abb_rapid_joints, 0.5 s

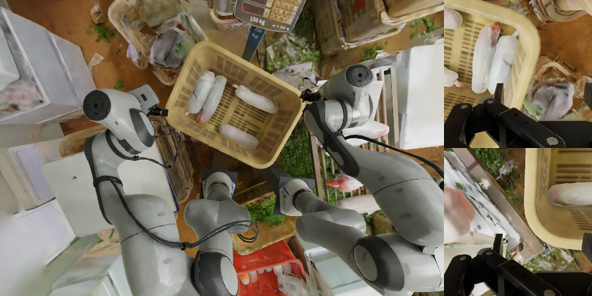R joints 14 7 -4 -132 -7 127 36, 470 -170 194, -17 -14 -98, 34 92 -19, 87. L joints -4 -10 42 -134 8 126 40, 382 519 287, 0 -1 -100, 11 99 -1, 87. Camera 391 242 1051, -18 -2 -98, 9 -100 0
T_ROB_R: MoveAbsJ [13.6,6.7,-4.5,-131.6,-7.3,126.9,35.9], vmax, fine, tool0;
T_ROB_R: g_MoveTo 87.0;
T_ROB_L: MoveAbsJ [-3.8,-9.6,41.6,-134.4,8.0,126.4,39.5], vmax, fine, tool0;
T_ROB_L: g_MoveTo 87.3;

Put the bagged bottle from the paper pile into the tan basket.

T_ROB_R: MoveAbsJ [3.9,-3.3,-13.8,-134.8,-2.4,122.6,44.7], vmax, fine, tool0;
T_ROB_R: g_MoveTo 87.6;
T_ROB_L: g_MoveTo 87.6;
